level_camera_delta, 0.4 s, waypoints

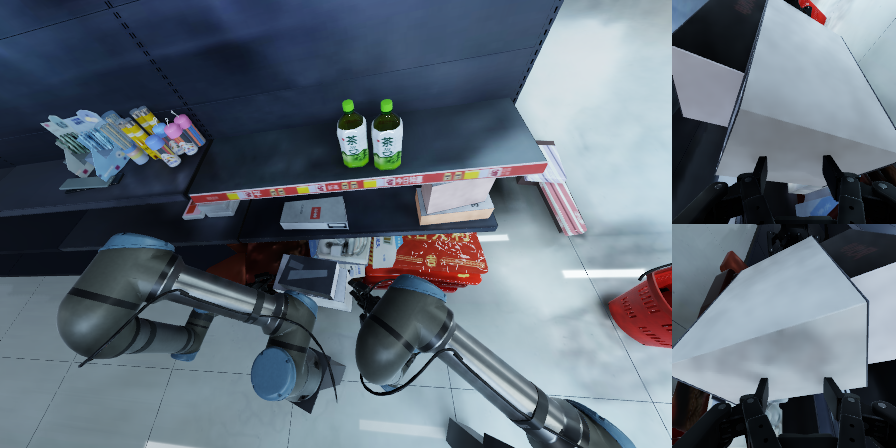R -122 947 284, -71 24 66, 3 -93 38, 61. L -429 948 331, 86 30 42, -10 89 -44, 60. Camera 1493, -16 84 52, 98 19 0

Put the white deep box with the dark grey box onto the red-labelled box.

R494482510500497501499 L506484506499500498499
